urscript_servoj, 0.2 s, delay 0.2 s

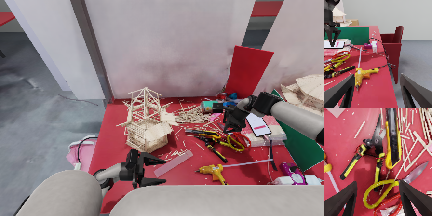R joints -21 51 -34 -103 -13 35 -63, 504 -227 141, 7 25 -97, 97 -24 1, 54. L joints 40 51 1 -123 26 -24 -74, 280 59 197, 1 -100 -1, -100 -1 0, 59. Torso joints 701. Base. Camera 63 62 720, 70 0 -72, 0 -100 0
servoj([-0.3648, 0.8938, -0.5917, -1.7998, -0.2320, 0.6026, -1.1023]) # right
rq_move(101) # right
servoj([0.6997, 0.8844, 0.0143, -2.1500, 0.4617, -0.4124, -1.2920]) # left
rq_move(88) # left
set_torso([0.701])
set_base([0.000, 0.000, 0.0000])

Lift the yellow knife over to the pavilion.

rq_move(100) # right
rq_move(85) # left
set_base([0.020, 0.003, 0.0000])
